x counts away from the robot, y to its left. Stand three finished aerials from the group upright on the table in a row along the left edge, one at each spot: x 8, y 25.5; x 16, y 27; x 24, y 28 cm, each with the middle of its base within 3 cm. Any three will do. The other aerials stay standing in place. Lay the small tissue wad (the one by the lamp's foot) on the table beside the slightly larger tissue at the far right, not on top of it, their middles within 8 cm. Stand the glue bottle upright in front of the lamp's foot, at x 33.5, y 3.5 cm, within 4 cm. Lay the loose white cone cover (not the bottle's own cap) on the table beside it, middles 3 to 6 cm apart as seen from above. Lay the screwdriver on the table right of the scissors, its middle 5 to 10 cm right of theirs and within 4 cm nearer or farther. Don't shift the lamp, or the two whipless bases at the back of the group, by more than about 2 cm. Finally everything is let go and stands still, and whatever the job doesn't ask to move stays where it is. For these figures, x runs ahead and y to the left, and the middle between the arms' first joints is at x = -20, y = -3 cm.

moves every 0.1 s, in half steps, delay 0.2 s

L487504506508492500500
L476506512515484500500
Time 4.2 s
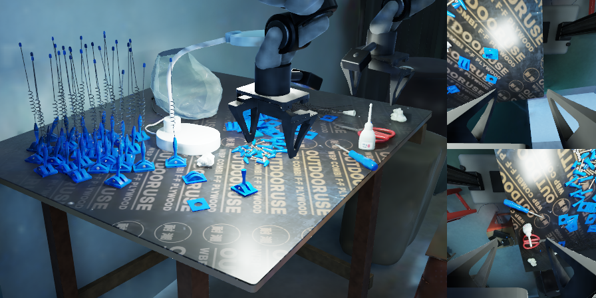C524 R580587517498600503428496570089e658501518 L520588453500600502571501429089e518502374

L464514513521476500494
L461520510525472499494
L457520511527472498493e506496486
L456522507524472497500e505490490
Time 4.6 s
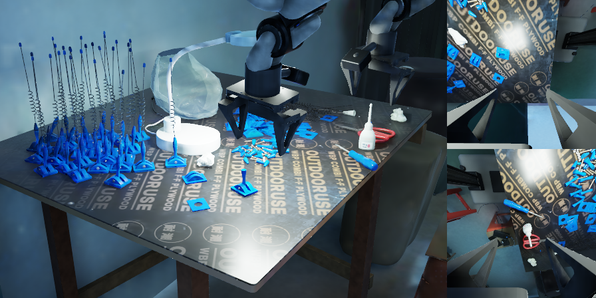C524 R580587517498600503428496570089e658501518 L514588457498599516579511440083e518503373

L452514513525470501494
L453512517528470502500
L456518514527470500493
L457522509524470497500
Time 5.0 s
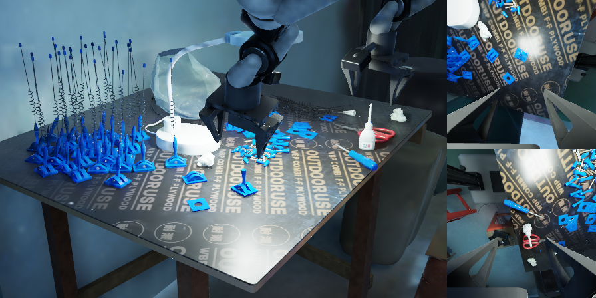C524 R580587517498600503428496570089e658501518 L505591461494594534589521460076e519504371

L454518512525472499494
L452516513527472500500
L455518512527470498494
L453520510525470499500
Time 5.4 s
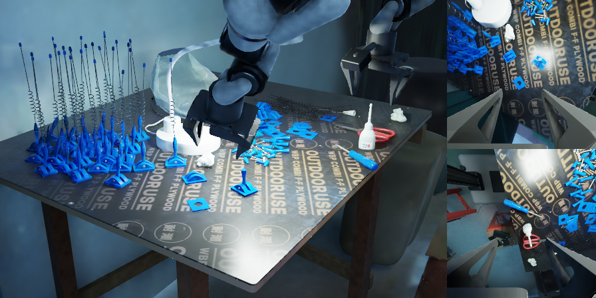C524 R580587517498600503428496570089e658501518 L496593465486585550595526482069e519508370

L454518514527470498494
L458516519527470500500
L460518521527472498494
L460518521529472497500
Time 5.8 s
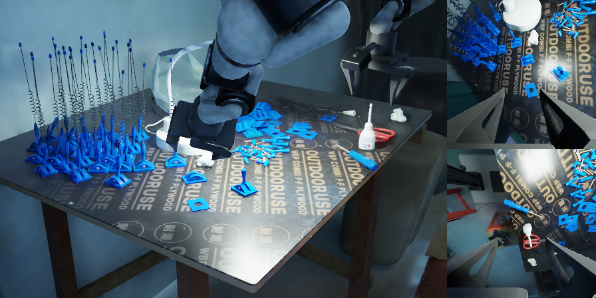C524 R580587517498600503428496570089e658501518 L485596468473574562596527510061e518515370

L457518517529470497493
L462518518529472497500
L460518519527472498494
L458518519527470498500
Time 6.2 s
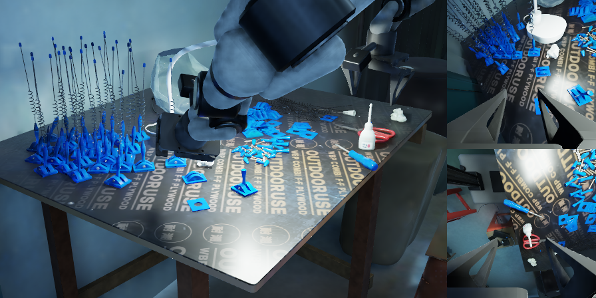C524 R580587517498600503428496570089e658501518 L477598472462562568593523531053e518522372

L460518521529470497494
L462520520529472497500
L465520517527474498494
L471516513522476497500
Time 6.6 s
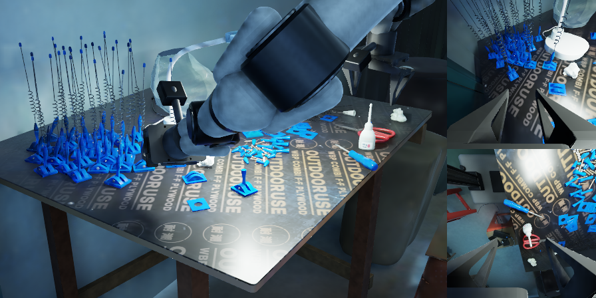C524 R580587517498600503428496570089e658501518 L467600476448549571584515552046e519534374

L487526506515482495500
L509534503506492494500
L497518505508492498500
L485506505508490500500e522542510
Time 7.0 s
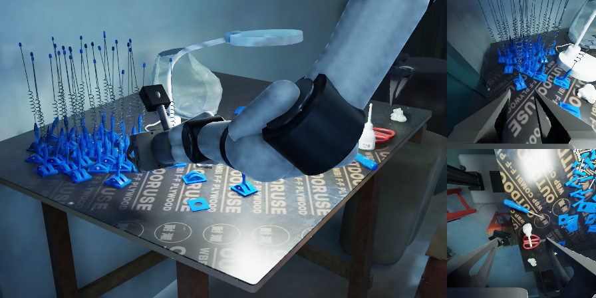C524 R580587517498600503428496570089e658501518 L462603478440541569577506563042e525550376

L483500505511490501500e524544511
L497514505508492498500
L501516504506494498500
L492508502506492500500
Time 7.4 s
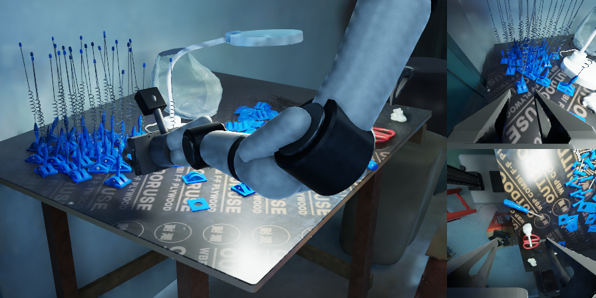C524 R580587517498600503428496570089e658501518 L459603479436537568573502568042e528556378

L488500502506492500500e526538511
L490502501506494500500e533542511
L502514499
L512512505
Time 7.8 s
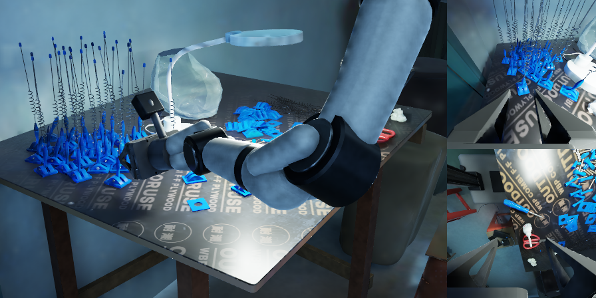C524 R580587517498600503428496570089e658501518 L454602478432533565569501572042e530560379

L506506500
L504504499
L504504499
L504504499
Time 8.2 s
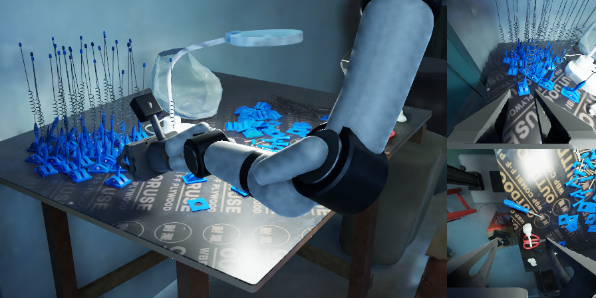C524 R580587517498600503428496570089e658501518 L456603479432533566570500572042e532562380

hold
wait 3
L488514516
L478526530
L466532546
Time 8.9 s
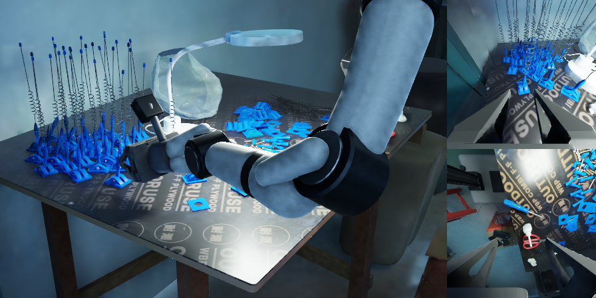C524 R580587517498600503428496570089e658501518 L456604480432533566570500572042e533563383

L461520558e509526583
L472506546e513524563
L479502534
L475504527
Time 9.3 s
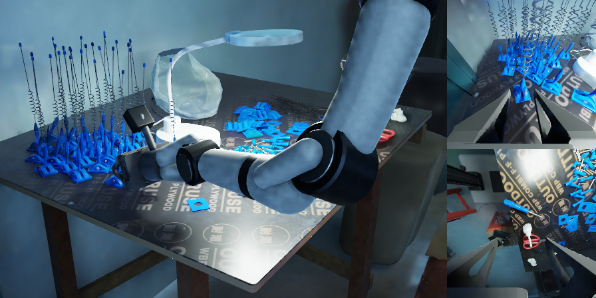C524 R580587517498600503428496570089e658501518 L450611488433534566570500571042e533566393

L474496517500498500494
L487484512503498501494
L493490504501500502488e504504505
L494494500501500502488
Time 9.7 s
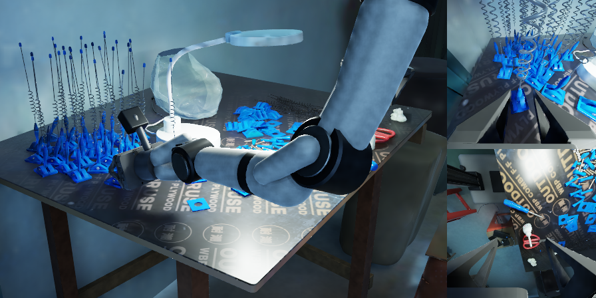C524 R580587517498600503428496570089e658501518 L448613491433535566570500571036e533567399

L496494501502500499488
L502502499501500497488
L502502499500500500488
L500500500500500500490
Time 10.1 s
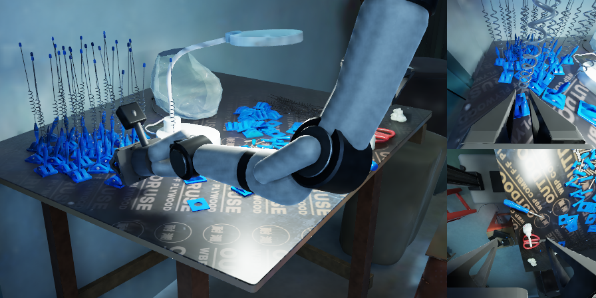C524 R580587517498600503428496570089e658501518 L447611491433534566570500571014e534567400

L498500501500500500493
L500500500500500500494
L500500500500500500495
L499500498500500500495
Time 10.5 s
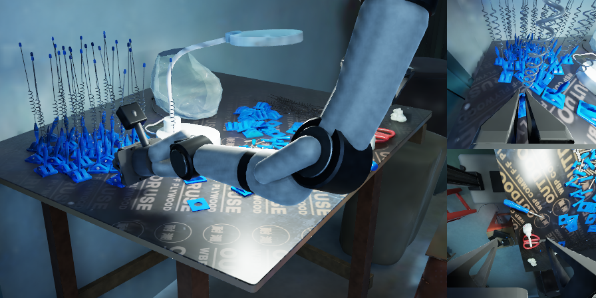C524 R580587517498600503428496570089e658501518 L447611492433534566570500571010e534567399

L501486496500500500504
L504474492
L511460482
L519460467e520514456
L513480473e520516471
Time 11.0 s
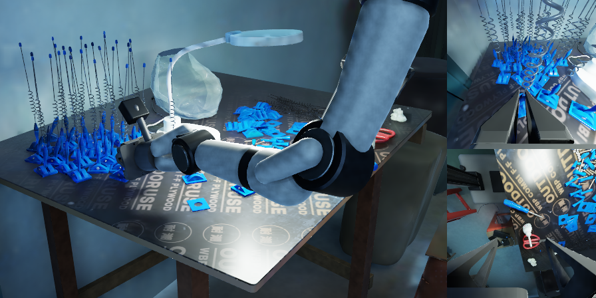C524 R580587517498600503428496570089e658501518 L449606492434534567571499571010e535568397

L506502486
L501508496
hold
hold
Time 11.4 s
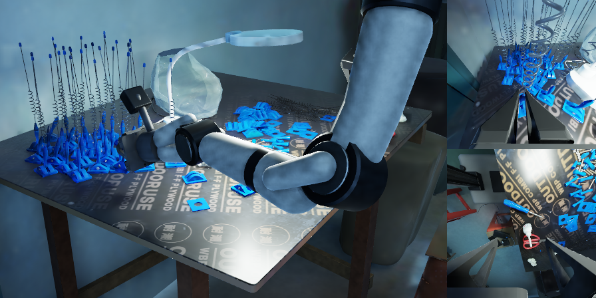C524 R580587517498600503428496570089e658501518 L450602489433533566570498571010e537570391

L513502475
L528502454
L539510436
L534512427e556526443
L530508436e562528456
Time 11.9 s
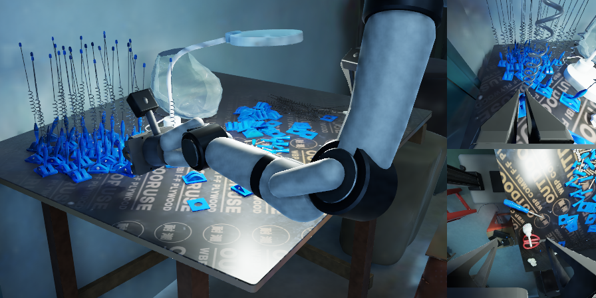C524 R580587517498600503428496570089e658501518 L456603480433533566570500571010e542572385

L539512442
L545510444
L536506441
L529512445e558514470
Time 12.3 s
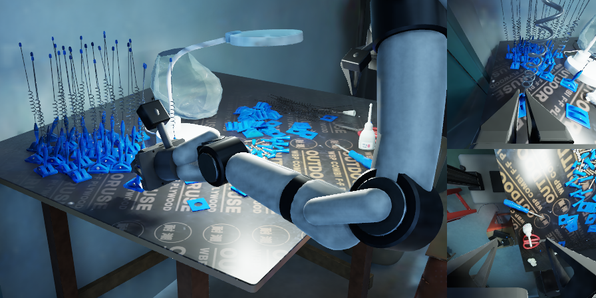C524 R580587517498600503428496570089e658501518 L462604470433534566570499572010e550574376

L529512459e560520484
L524516463
L521514473
L509504482
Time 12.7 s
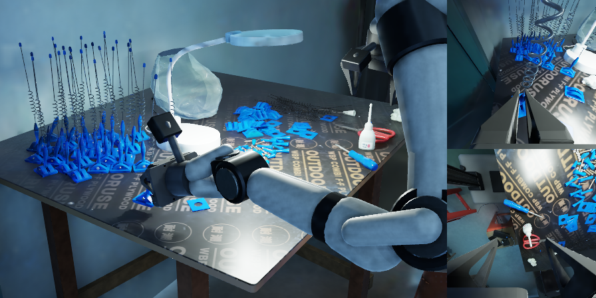C524 R580587517498600503428496570089e658501518 L467608459433535565570500572010e560576370

L505504490e525510505
L502506493e524512509
L502508493
L503508495
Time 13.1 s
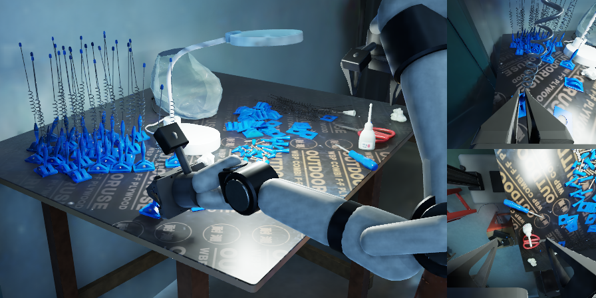C524 R580587517498600503428496570089e658501518 L469609457433535566570500571010e563577368

L501504496
L501506497
L501510496e516508510
L501508497e516510512
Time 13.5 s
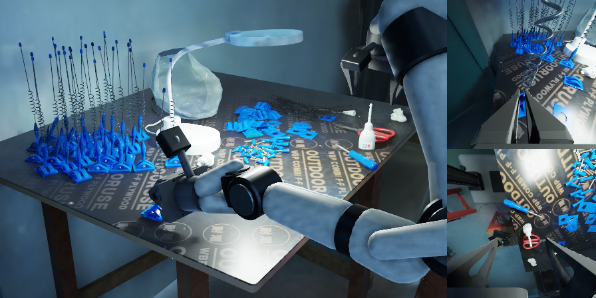C524 R580587517498600503428496570089e658501518 L469611457433534566570500571010e566578369

L499504496
L499502496
L499502496
L499502496
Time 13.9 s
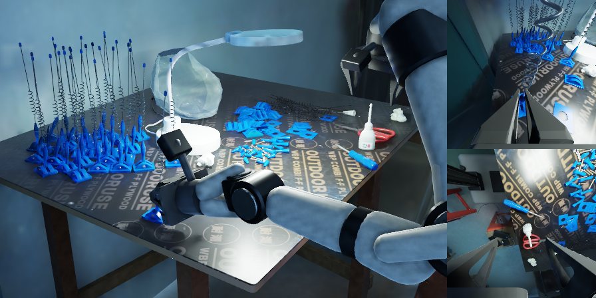C524 R580587517498600503428496570089e658501518 L470611457433534566571500571010e567578370

L499502496
L499502496
L499502496
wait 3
L500502500500498500532
L500500500500500500532
L501498502500500500523
L499494503500500500505
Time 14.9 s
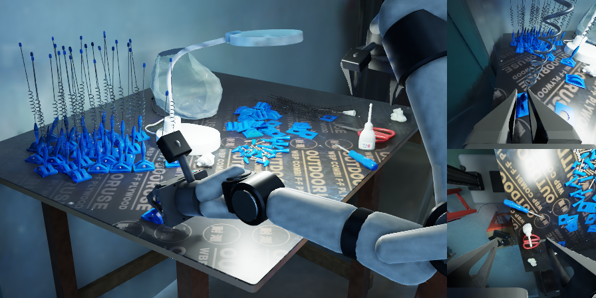C524 R580587517498600503428496570089e658501518 L470612456433534566570500571037e567579370

L499494503
L499496503
hold
L522490483
L543480464
L539490469
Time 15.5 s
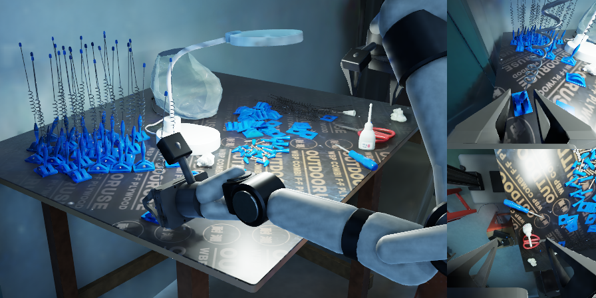C524 R580587517498600503428496570089e658501518 L471609454433533566570500572041e570578368

L544502501
L551484530
L562472544
L555484548500504500500
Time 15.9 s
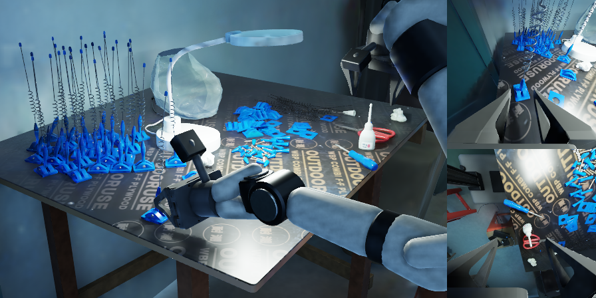C524 R580587517498600503428496570089e658501518 L480606455432534566570500572041e574578366

L544488555e513514523
L540482563500506500500e510516532
L519478540
L499484544503510501500
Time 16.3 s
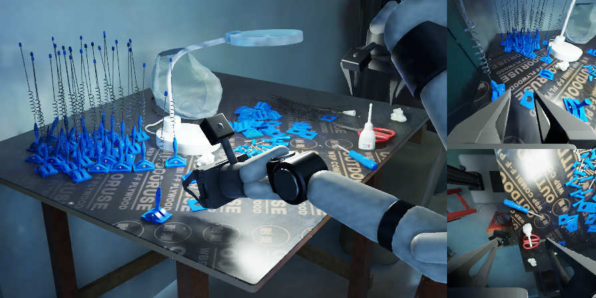C524 R580587517498600503428496570089e658501518 L489605464435535567572500570041e575579368

L492492563501518502500
L491488578501524502500e451508538
L484490576501524502500e448506541
L477496574500522500500
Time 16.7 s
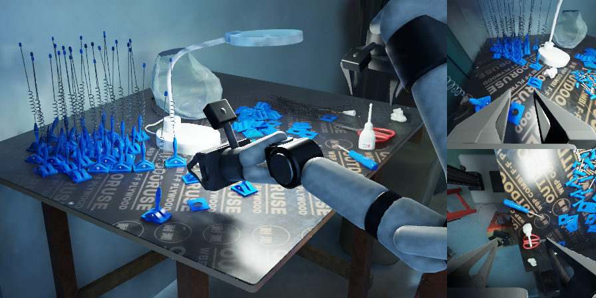C524 R580587517498600503428496570089e658501518 L488603475442534574579500562041e570580373

L476494570501522502500
L483488547503514501500
L491494538
L498502540502500499500
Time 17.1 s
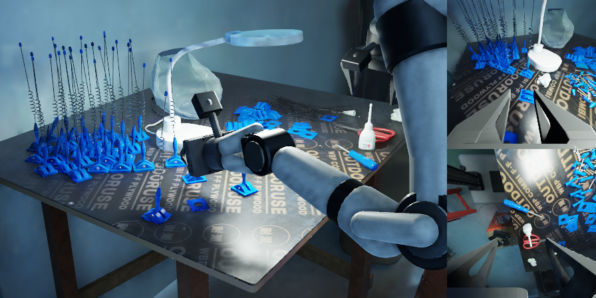C524 R580587517498600503428496570089e658501518 L484603487452534581586500551041e561580381

L498502540
L494492533
L494494527
L497498524501498502500
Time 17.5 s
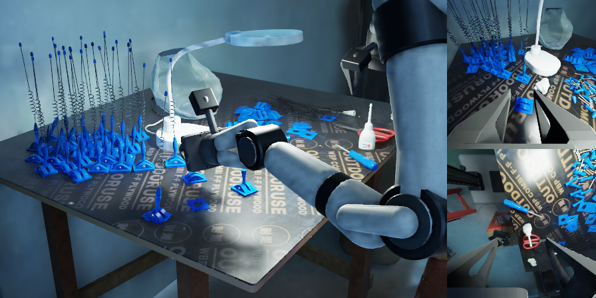C524 R580587517498600503428496570089e658501518 L483604493452535581586500551041e558581385

L498498520
L499496517
L498496515
L499496517
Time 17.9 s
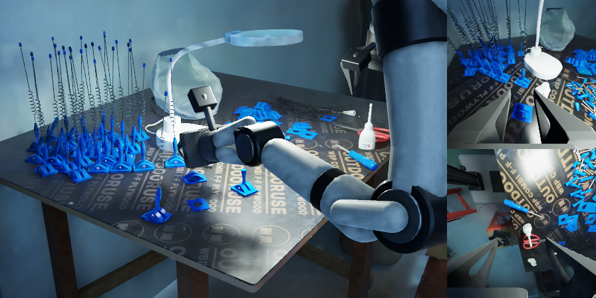C524 R580587517498600503428496570089e658501518 L483604496452535580586500552041e557581388

L499496517
L500494515
L501496510
L502496508
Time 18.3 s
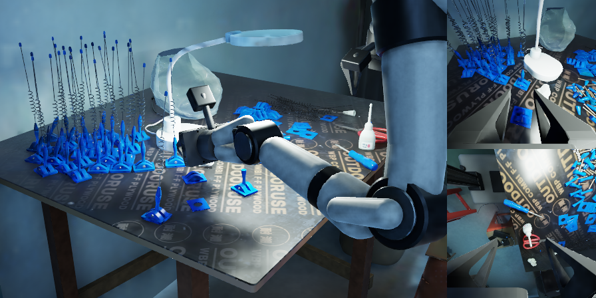C524 R580587517498600503428496570089e658501518 L482604498452535580586500552041e557581390

L501496504
L502496506
L504496505
L501496504
hold
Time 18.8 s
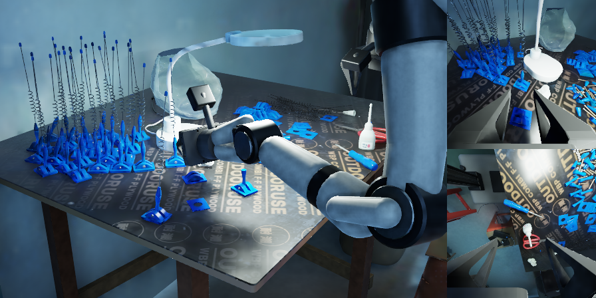C524 R580587517498600503428496570089e658501518 L483604498452534580586500552041e556581391

hold
L489510518
L478524536
L470528553
L468524558
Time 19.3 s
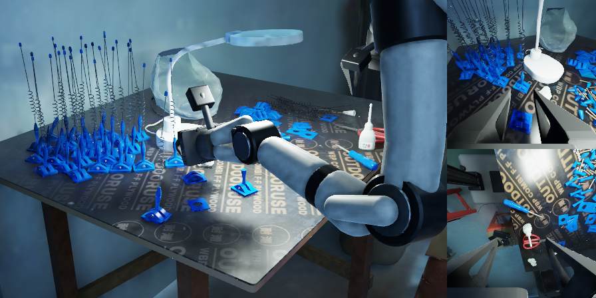C524 R580587517498600503428496570089e658501518 L479608502451535580585501552041e554580395

L476512545
L482504537
L483504534
L489502524502500499494
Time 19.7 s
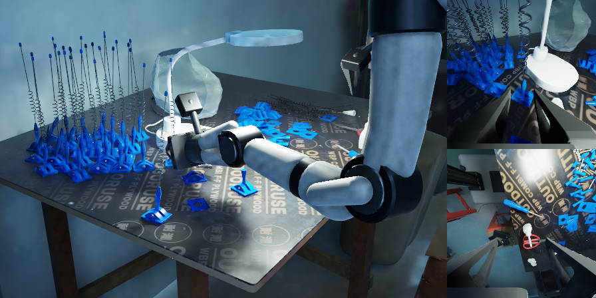C524 R580587517498600503428496570089e658501518 L475611510450534580585501553041e551579404

L497498511502500499494
L503502501499500498488
L502504499499502498488
L502502499500502500488
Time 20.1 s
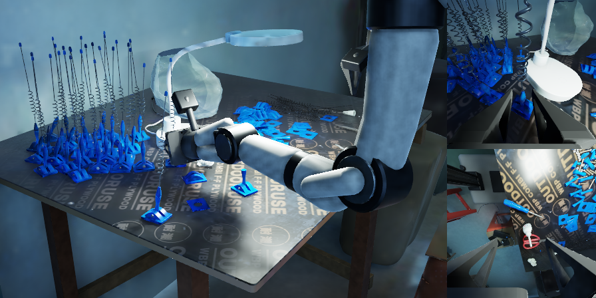C524 R580587517498600503428496570089e658501518 L473610513450533580585500553028e550578407

L502502499500500500488
L501504497499500498488
L501504497499500498491
L499502498500500500493
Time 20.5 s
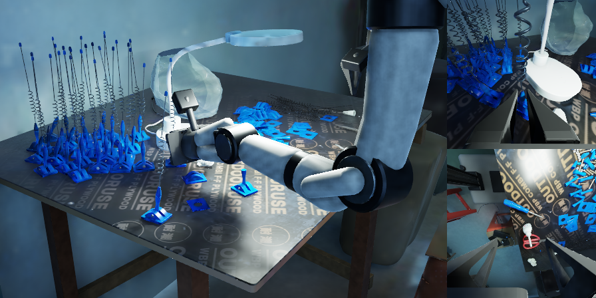C524 R580587517498600503428496570089e658501518 L473610513451533580585500552011e550578407

L499502498500500500495
L500500500500500500494
L500500500500500500504
hold
